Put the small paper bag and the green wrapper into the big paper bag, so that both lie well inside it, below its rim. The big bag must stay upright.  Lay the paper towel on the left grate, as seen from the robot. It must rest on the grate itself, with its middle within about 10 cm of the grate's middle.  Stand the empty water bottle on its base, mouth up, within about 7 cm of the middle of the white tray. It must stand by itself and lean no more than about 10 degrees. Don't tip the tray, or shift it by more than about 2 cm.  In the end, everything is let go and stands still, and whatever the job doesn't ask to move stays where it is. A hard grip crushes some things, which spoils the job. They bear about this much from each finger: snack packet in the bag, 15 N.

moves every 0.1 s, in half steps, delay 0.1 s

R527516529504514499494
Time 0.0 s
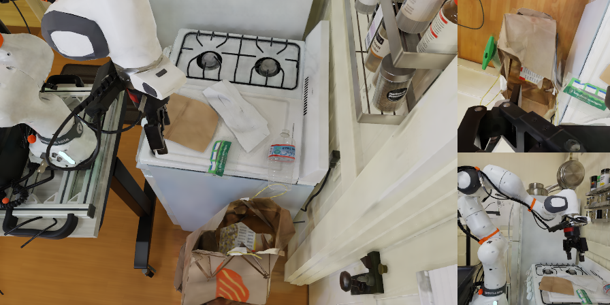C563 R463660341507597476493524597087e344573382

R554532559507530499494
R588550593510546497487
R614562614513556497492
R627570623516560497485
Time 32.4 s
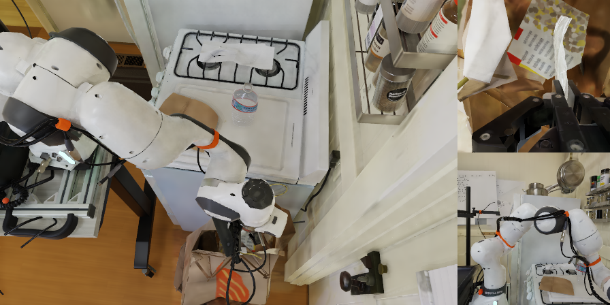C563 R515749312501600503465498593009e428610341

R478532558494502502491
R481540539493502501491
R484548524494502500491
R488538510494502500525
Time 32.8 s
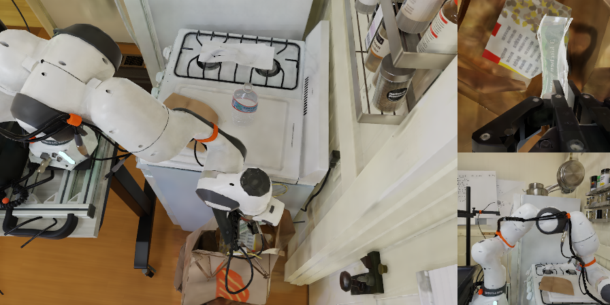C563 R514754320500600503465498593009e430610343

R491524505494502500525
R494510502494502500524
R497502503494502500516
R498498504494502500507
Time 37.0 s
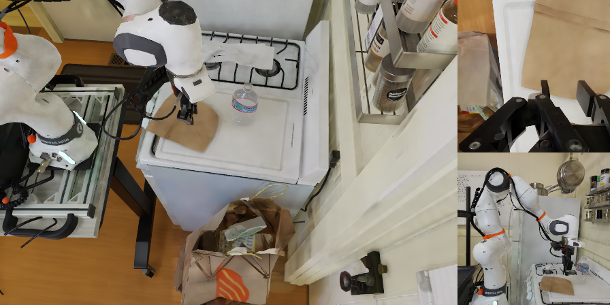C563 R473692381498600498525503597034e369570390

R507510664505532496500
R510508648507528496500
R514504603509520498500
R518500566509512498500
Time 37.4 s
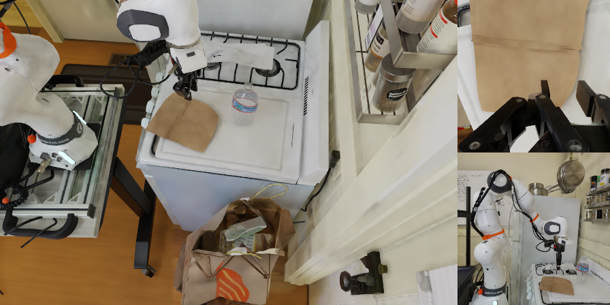C563 R471694402500600496540504592034e367571393

R521496540510506499500
R523496530510502499500
R523494530510500499500
R522494529510500499500
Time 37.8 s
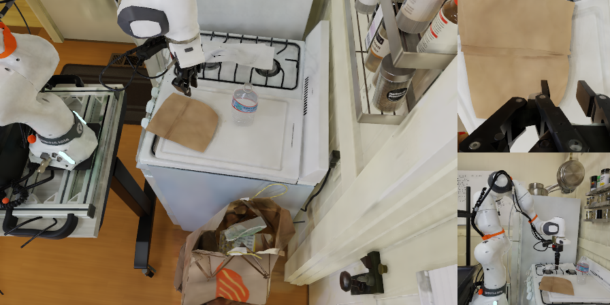C563 R471695405500600496543504590034e368571393

R519494526508500501500
R514496520506498500500
R507498512
R502500506
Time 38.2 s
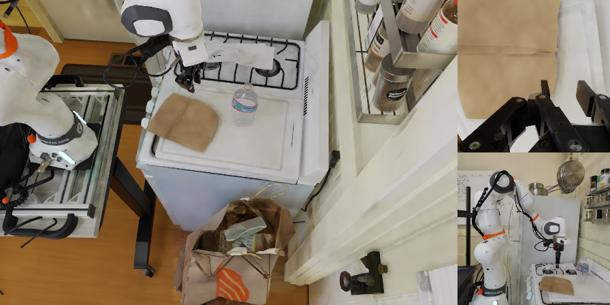C563 R473694408501600499544500590034e370570393

hold
R496498495
R498498494
R498498494
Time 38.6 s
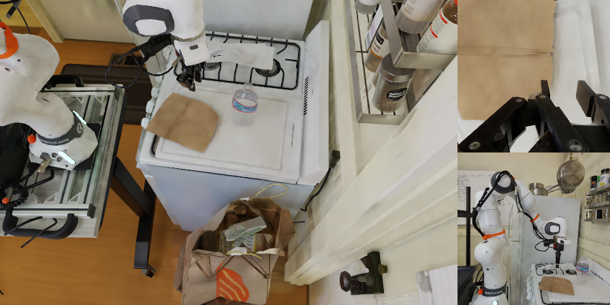C563 R474694409500600500544500590034e371570392

R496498495
R496498495
R496498498
R496498498
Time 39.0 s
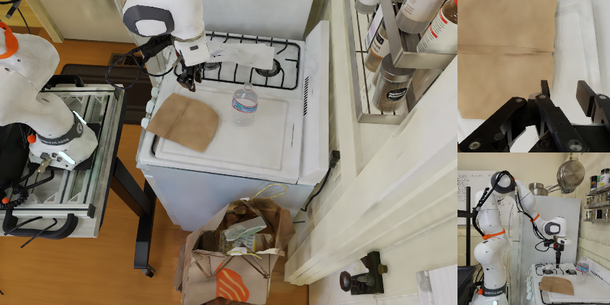C563 R474694409500600500543500590034e371570392

R496498498
R496498498
R496498495
R495500497
R495500497
R496502498
hold
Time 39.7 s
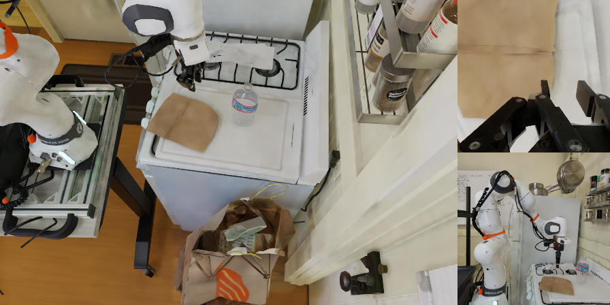C563 R474694409501600500543500590034e370570393

hold
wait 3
R502528499
R502556499500502500500
R504592499
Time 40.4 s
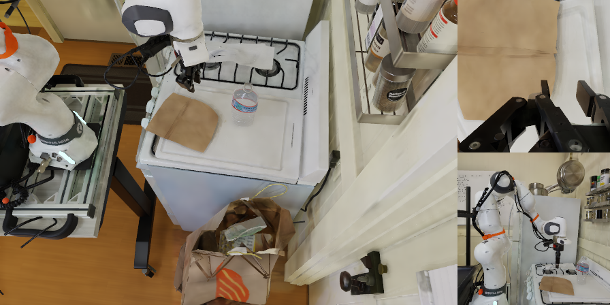C563 R473695408500600499543500590034e371570392

R510618499
R511612501
R514596507
R515572511
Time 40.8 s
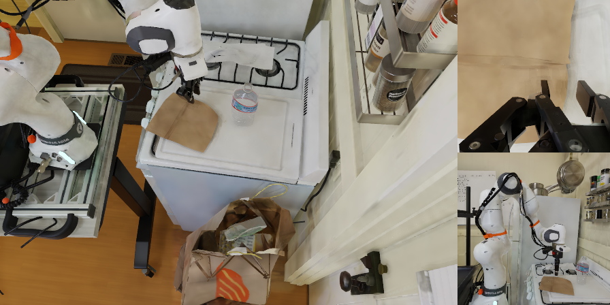C563 R471708407500600498543501590034e379571389

R517554511
R516544513
R515542511
R515532508500504497466
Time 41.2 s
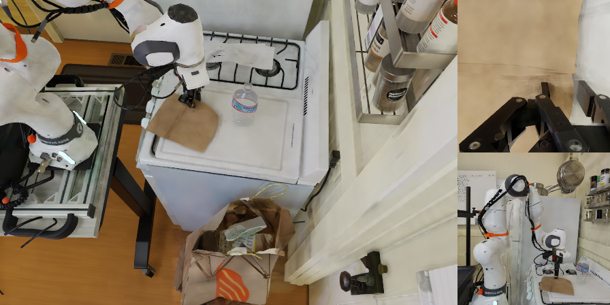C563 R472716407499600499543501590034e388572385

R515526508503504497466
R514520507503504497468
R509522511504502499477
R506524508503502500488
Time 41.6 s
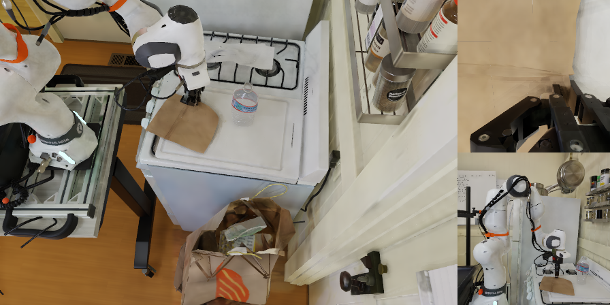C563 R473716407500600499543501590010e389572385

R504524507503502500491
R504524507503502500491
R504522507503502500491
R504522507
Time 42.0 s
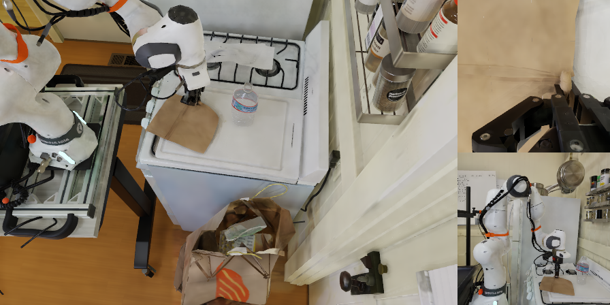C563 R473717407500600499544501590009e389572385

R504522507
R501486502
R498448494
R493398485
R489352475
R490320469
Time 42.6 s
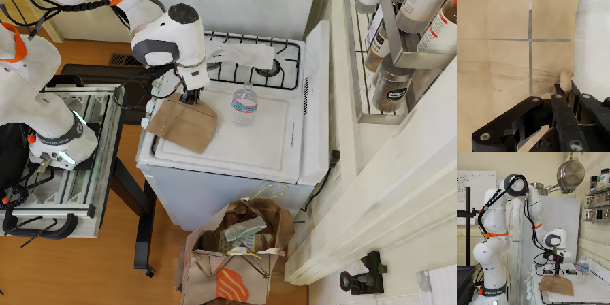C563 R472711406498600502545499589009e384571387

R486306470496498495491
R480306473498496494491
R477310475
R478326456500490497491
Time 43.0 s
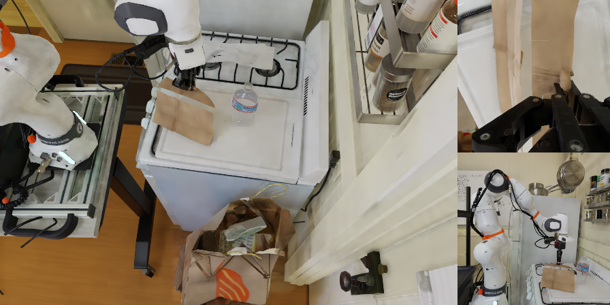C563 R471686400499600499546501589009e363571395

R483340436503484497491
R492378403504474499491
R498410374503466500491
R505450347500460503491
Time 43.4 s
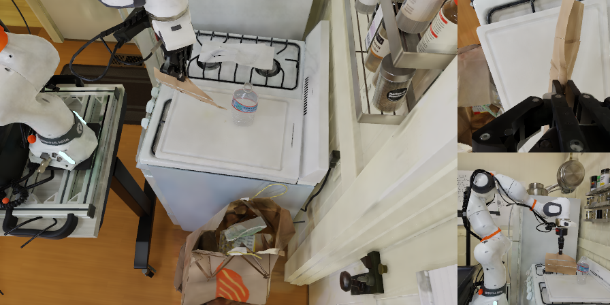C563 R469663389502600500539500592009e350574397

R509476336498458504491
R513490332500456506491
R518496331500454506491
R535496333500454506491
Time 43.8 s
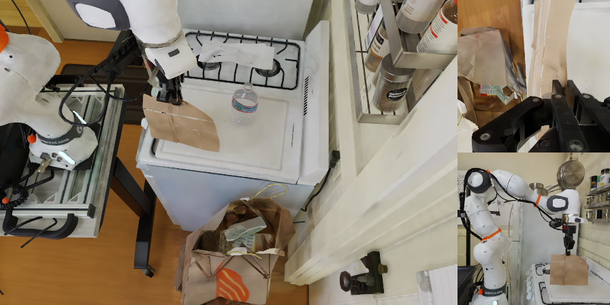C563 R468659365502600500520500598009e352572393

R550496333500452503491
R578498341498454501491
R601500347498454501491
R629504361497456503491
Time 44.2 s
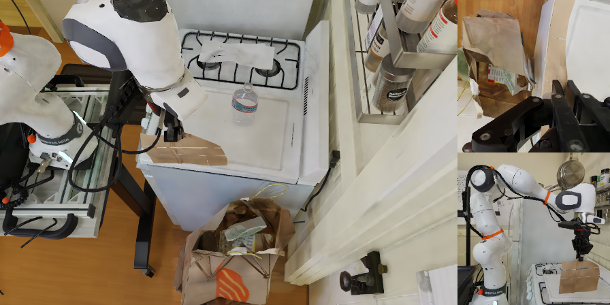C563 R472658342501600501497499600009e362570385

R648508371497458503491
R661512378497462503491
R667514381497462503491
R657538389495466504491
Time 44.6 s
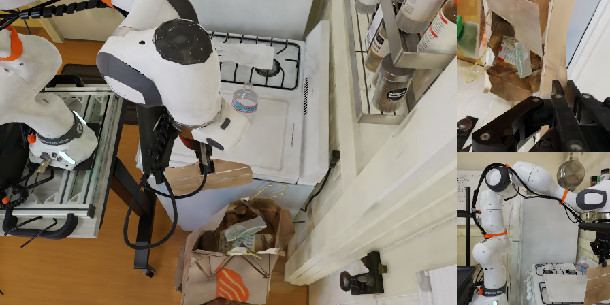C563 R490659325502600502477499597009e381571374

R645562399497468505491
R609600427497476505491
R578626450497482505491
R549640472495488504491
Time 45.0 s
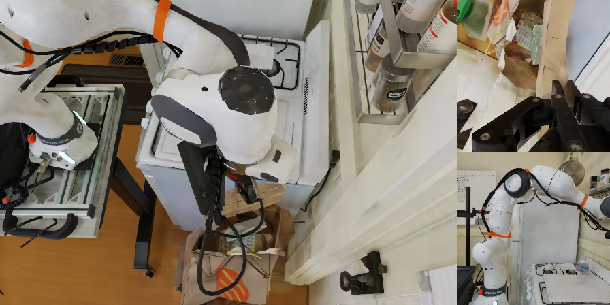C563 R508668314501600502464499593009e400577364

R529642488494492502491
R517640499494494500491
R509642508494496500491
R503644513494496500491
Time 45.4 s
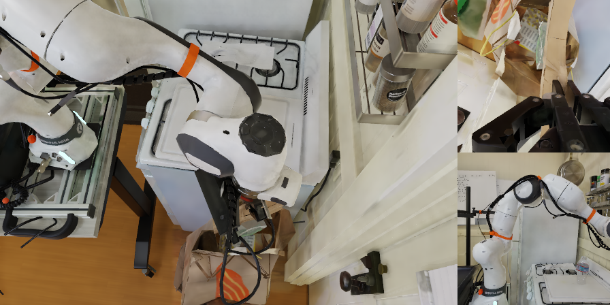C563 R512690312500600503462498593009e410583359

R502644514494496500491
R502646514494496500491
R503646513494496500491
R505630503493498501491
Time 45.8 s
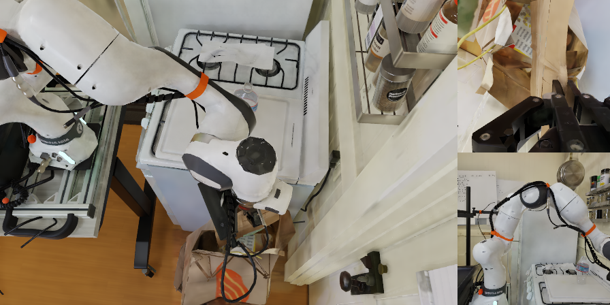C563 R511711314500600503461497592009e416588356

R509614495493498501491
R515590480494498500491
R518572469494500500491
R524558454494500500491
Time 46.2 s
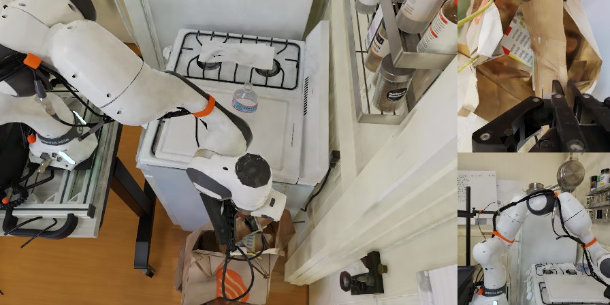C563 R511728315500600503461497592009e422594353

R526552444494498500491
R526556450494498500491
R522564458494496500491
R518572477494496500491
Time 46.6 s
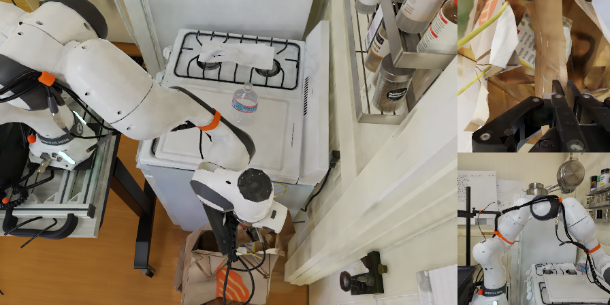C563 R512734310500600503462497593009e426600350

R513576494494496500491
R508576506494496500491
R506572513494496500491
R505568522494496500491
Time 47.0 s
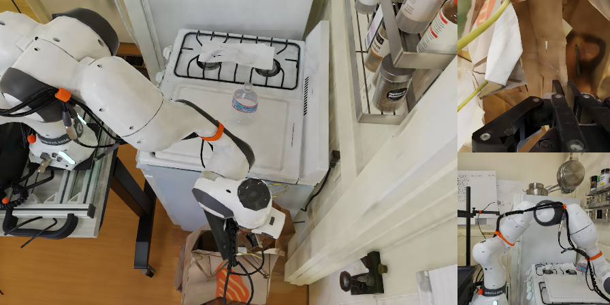C563 R512744309500600503462497593009e429605348

R503566526494496500491
R504548520494496500525
R505532512494498500525
R504518505494498500524
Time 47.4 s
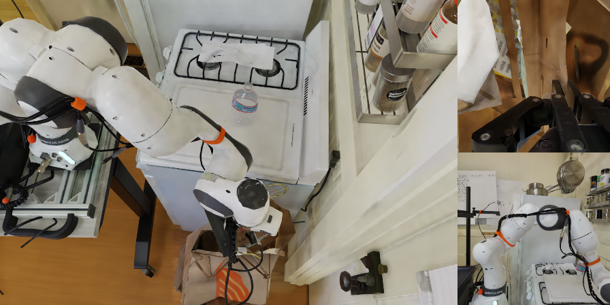C563 R512752313500600503461497592014e432609348

R504508499494500500516
R504506499494500500507
R504506499494500500500
R503508500
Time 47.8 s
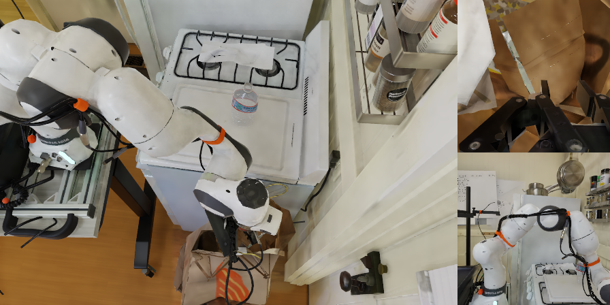C563 R512752313500600502460498592034e432609348

R501508502
R498506501
R496504498
R496500495
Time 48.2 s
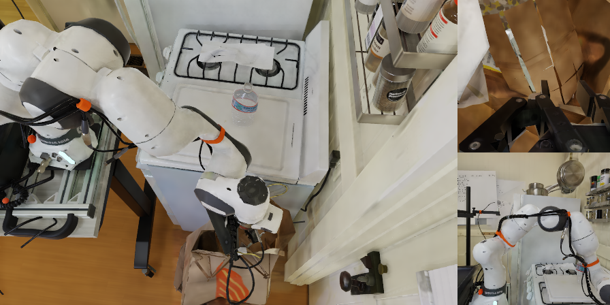C563 R513753313501600501460499592034e433610348

R496500495
hold
hold
hold
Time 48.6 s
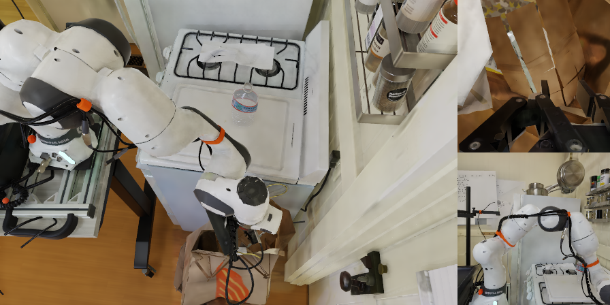C563 R513754313500600500461500592034e432609348

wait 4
R500462500
R500424500
R498378501
R491346505
R485326507
R481322511
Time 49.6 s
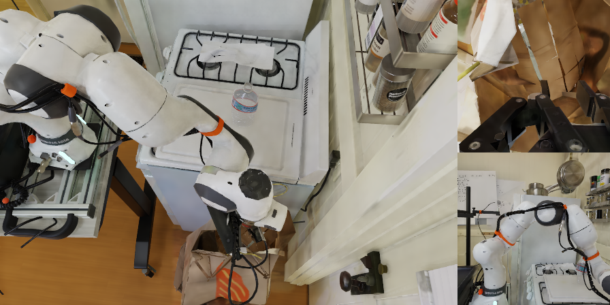C563 R515740311502600499461502592034e428603351

R478326514504500505500
R477332516504500505500
R479338518504500505500
R481340518
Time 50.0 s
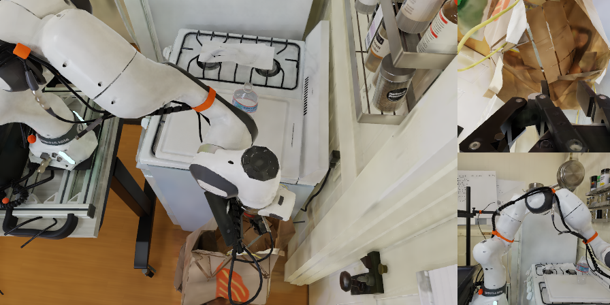C563 R515714310502600498461502592034e419591355

R486350517
R490360516
R494404515
R497446513505500503500
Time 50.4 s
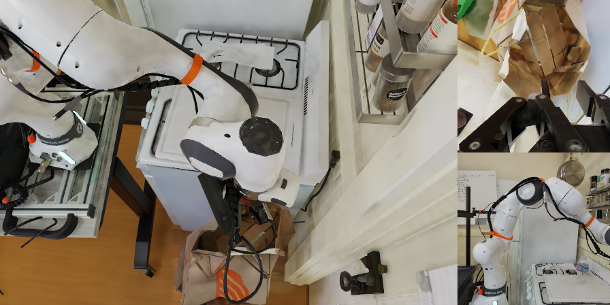C563 R513692311501600498461503592034e411584359

R500480513505498503500
R502496512505498503500
R502498512507498502500
R503498510507498502500
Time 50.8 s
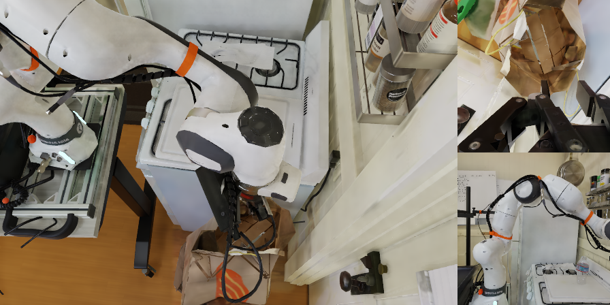C563 R512688311501600498461503592034e409582360

R505496509
R507496505
R507496502
R506500498
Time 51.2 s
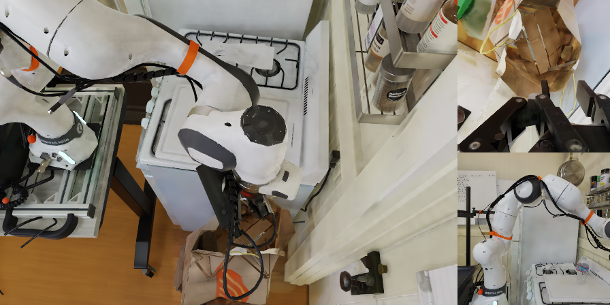C563 R512688313500600499461501592034e409582360

R503502497
hold
hold
hold
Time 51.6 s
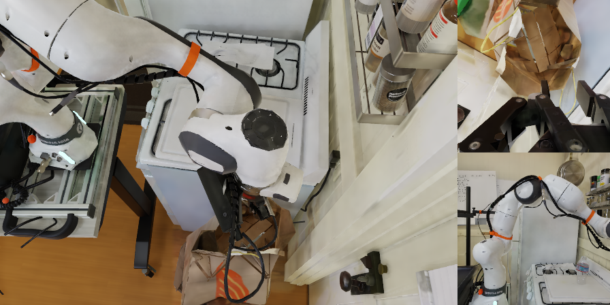C563 R513688312500600501461500592034e409583360

hold
hold
hold
hold
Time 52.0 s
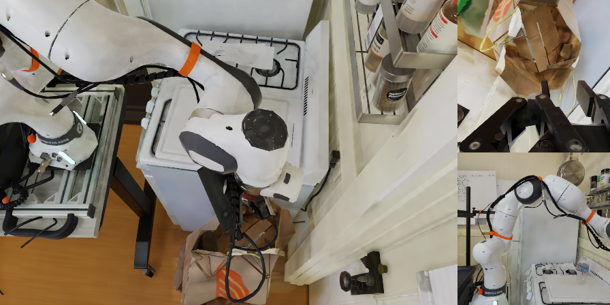C563 R513688313500600501460499592034e409583360

hold
hold
hold
hold
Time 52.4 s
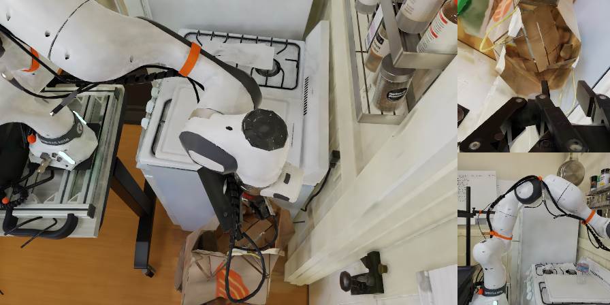C563 R513688313500600501460499592034e409583360

hold
hold
hold
hold
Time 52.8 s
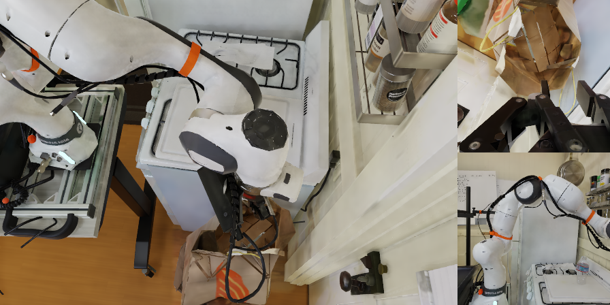C563 R513688313500600501460499592034e409583360

done
